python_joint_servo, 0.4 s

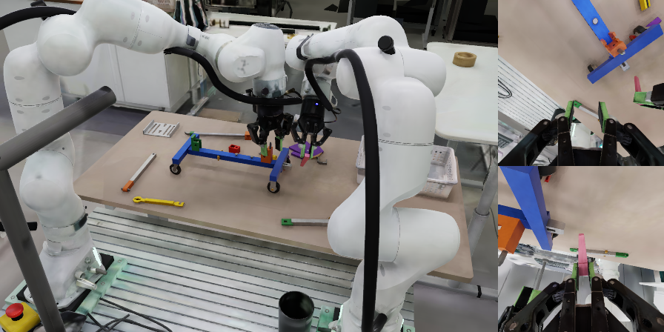R joints 10 21 14 -97 10 79 8, 405 -167 120, -67 -3 -75, 25 -95 -18, 16. L joints -59 4 5 -111 -5 117 -97, 323 -77 169, -5 -7 -100, 74 -67 1, 40. Camera -731 -326 829, 80 24 -55, 29 -96 0
right.servo_j([0.181, 0.365, 0.247, -1.695, 0.173, 1.372, 0.131])
right.gripper.move(0.016)
left.servo_j([-1.034, 0.061, 0.085, -1.935, -0.087, 2.035, -1.697])
left.gripper.move(0.040)

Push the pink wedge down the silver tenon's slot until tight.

right.servo_j([0.211, 0.689, 0.247, -1.236, 0.287, 0.992, 0.383])
right.gripper.move(0.000)
left.gripper.move(0.039)
